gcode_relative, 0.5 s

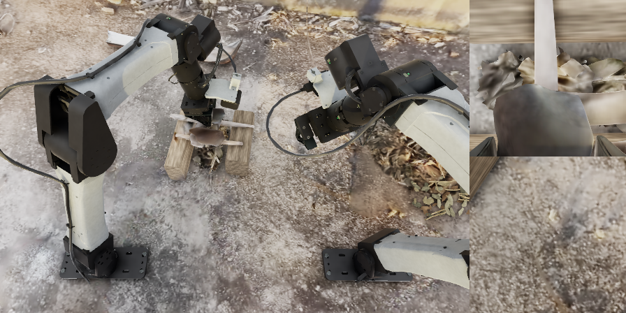R 259 -183 198, 34 17 -92, 44 -90 0, 97. L 347 67 129, -3 -23 -97, -99 13 0, 53. Camera -80 -6 711, 46 1 -89, 1 -100 -1

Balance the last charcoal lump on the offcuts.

T1 G91 G1 X0.0 Y0.0 Z0.0 A0.0 B0.0 C0.0 S98.0
T2 G91 G1 X0.2 Y-0.7 Z37.4 A0.0 B0.0 C0.0 S51.8
